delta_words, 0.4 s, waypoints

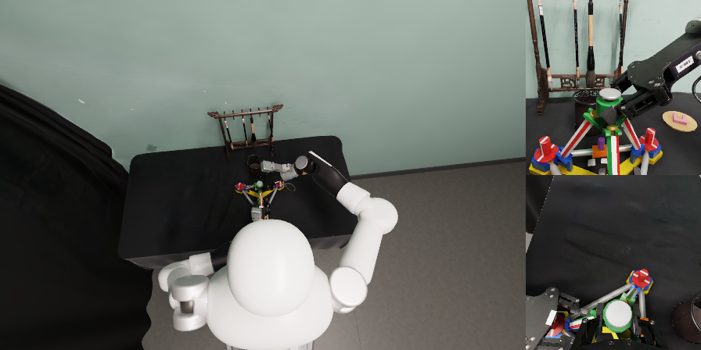R -36 1098 482, -79 61 -8, -9 0 100, 34. L -28 1169 424, 9 26 96, 99 -8 -8, 34. Camera 1267, -2 90 44, 100 2 0

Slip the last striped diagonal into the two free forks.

R right 0 close 34 L left 8 down 2 tipaway 1 cw 13 tipright 8 open 1
